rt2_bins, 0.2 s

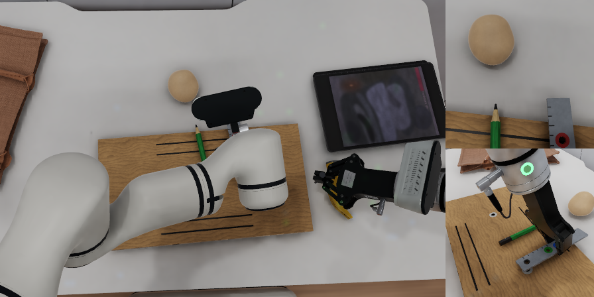R 295 -188 104, 27 72 -64, 94 -35 0, 4. L 368 -55 47, 35 0 -94, 18 -98 7, 26. Camera 150 13 853, 26 -4 -97, -3 -100 4

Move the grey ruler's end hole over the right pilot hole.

0 128 128 128 128 128 128 255 128 127 127 128 128 128 204
